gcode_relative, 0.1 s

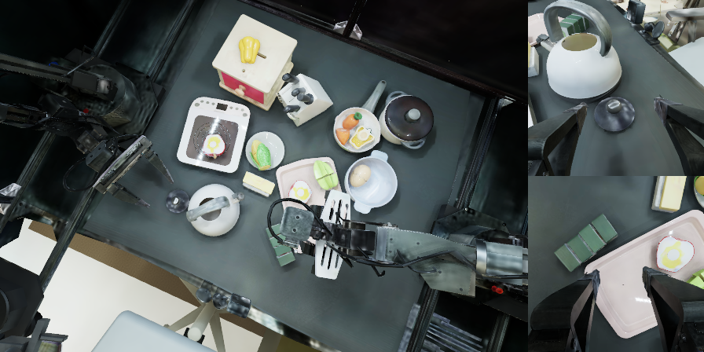R -99 -77 115, -9 42 -90, 98 19 -1, 41. L -156 257 61, -31 -91 -28, -95 32 0, 66. Camera -120 8 721, 14 6 -99, 40 -92 0

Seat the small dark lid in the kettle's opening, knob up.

T1 G91 G1 X-7.4 Y-10.7 Z4.5 A0.6 B0.1 C1.4 S41.8
T2 G91 G1 X-0.4 Y0.0 Z0.0 A0.0 B0.0 C0.0 S66.4
